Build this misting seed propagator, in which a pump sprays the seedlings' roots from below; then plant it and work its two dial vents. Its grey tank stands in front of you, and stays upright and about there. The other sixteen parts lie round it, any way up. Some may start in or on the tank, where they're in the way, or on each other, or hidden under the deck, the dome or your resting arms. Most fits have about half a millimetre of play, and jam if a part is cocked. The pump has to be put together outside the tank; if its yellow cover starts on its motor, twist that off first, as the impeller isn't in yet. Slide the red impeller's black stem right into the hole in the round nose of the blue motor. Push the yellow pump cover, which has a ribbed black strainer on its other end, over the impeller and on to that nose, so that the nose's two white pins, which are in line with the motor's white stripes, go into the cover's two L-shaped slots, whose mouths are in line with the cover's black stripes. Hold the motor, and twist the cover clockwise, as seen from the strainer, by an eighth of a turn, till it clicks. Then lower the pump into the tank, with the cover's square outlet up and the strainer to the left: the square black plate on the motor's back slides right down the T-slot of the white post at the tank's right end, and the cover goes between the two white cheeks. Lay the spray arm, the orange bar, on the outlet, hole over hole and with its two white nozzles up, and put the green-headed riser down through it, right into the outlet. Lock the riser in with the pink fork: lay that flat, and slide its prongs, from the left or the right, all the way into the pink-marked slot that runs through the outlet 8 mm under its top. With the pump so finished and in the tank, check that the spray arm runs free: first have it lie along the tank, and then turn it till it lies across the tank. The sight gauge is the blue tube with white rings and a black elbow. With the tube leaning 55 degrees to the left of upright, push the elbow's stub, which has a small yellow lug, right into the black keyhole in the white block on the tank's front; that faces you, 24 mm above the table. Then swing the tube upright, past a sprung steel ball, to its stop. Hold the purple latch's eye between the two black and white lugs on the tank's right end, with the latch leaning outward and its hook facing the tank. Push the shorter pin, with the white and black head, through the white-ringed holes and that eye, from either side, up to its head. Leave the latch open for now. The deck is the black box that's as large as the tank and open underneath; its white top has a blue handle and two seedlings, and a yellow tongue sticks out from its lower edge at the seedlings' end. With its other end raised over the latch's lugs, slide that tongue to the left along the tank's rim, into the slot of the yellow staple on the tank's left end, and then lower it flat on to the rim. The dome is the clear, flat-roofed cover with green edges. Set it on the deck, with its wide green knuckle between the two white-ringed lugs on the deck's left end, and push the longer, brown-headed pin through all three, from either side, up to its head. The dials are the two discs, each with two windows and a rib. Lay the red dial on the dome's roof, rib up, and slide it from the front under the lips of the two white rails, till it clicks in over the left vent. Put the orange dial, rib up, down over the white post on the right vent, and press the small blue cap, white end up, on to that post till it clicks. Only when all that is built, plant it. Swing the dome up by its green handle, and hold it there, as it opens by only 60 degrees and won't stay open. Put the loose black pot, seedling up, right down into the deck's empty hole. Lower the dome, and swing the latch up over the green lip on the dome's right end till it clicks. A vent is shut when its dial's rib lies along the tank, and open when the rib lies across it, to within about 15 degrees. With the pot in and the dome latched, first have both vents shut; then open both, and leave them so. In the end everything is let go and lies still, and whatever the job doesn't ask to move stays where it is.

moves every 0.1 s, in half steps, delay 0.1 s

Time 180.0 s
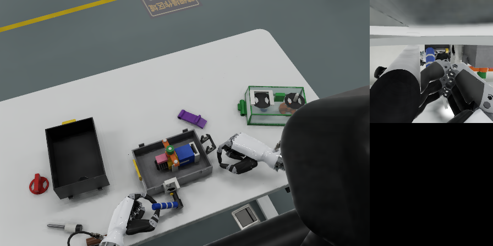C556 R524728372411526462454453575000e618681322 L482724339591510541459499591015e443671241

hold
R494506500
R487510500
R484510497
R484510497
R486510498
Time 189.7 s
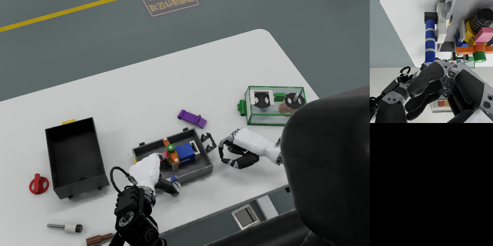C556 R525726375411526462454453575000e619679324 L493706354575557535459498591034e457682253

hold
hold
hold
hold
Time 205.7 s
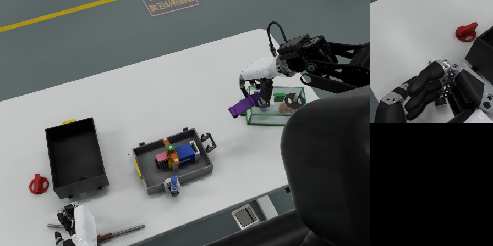C556 R545693400465585462441512580030e618626353 L425728328431568524533501595039e474682228

L506530506
L506522506
L510520507
L510516507
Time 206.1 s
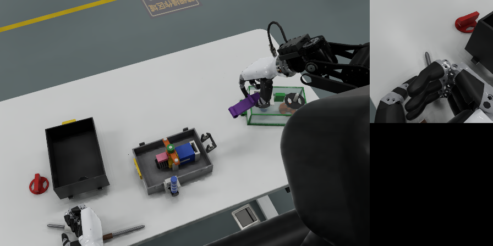C556 R545693400465585462441512580030e618626353 L426733328430567523532502595039e472683229

L506508506e481498507
L504506506e475496505
L492504504
L495508503
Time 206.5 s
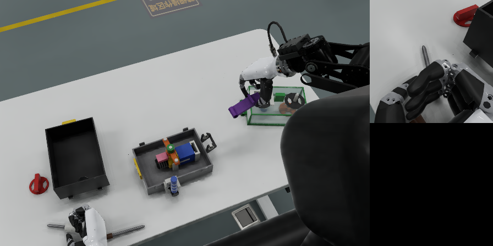C556 R545693400465585462441512580030e618626353 L427736329430568523532501595039e470683231

L499508504
L503508505
L503504505502500501460
L503502505502500501460e482496505
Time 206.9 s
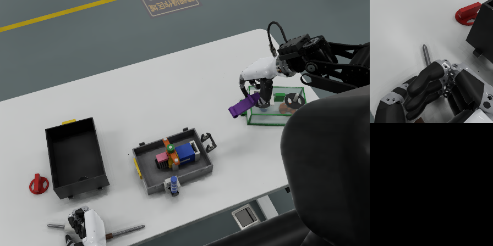C556 R545693400465585462441512580030e618626353 L427738329430567523532501595018e469683232

L503500505501500498484e480496502
L495498503499500502485
L497498501500500500485
hold
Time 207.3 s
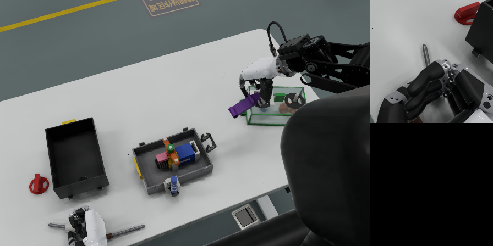C556 R545693400465585462441512580030e618626353 L427738329430567523532501595019e468682232

hold
hold
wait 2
R482524492503498499490 L505472504499502502490
R463546484 L511442506499504502490
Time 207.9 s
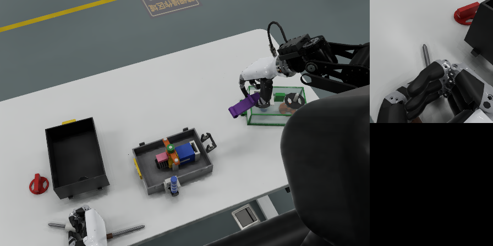C556 R544694401464586463442511581030e617628354 L428736330430568523532501595019e467682231

R454560473499496497490 L514432502500506500490
R454558475 L532446506497512501490
R455558477 L551460512497518503490
R457558478 L558466517497522501490
